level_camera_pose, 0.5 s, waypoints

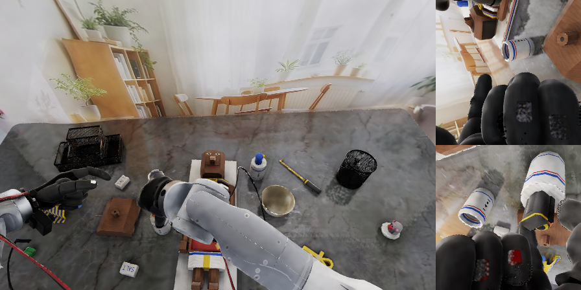R -159 616 303, -21 96 -16, 53 -3 -85, 35, tips -19 -128 217, -5 -165 202, -6 -114 116, 1 -118 100, 4 -112 83. L -289 542 332, 99 -7 10, -2 69 72, 59, tips -35 130 201, -24 201 194, -14 134 98, -5 130 90, 3 129 80. Camera 714, 0 75 66, 100 0 0
R460654326479596484553497415035t500500500i500500500m500500500r500500500l500500500 L428636333599493510498569572059t500500500i500500500m500500500r500500500l500500500

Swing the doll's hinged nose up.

R461649326479596484553497415039t499501500i499499501 L428635333599493510498569572060
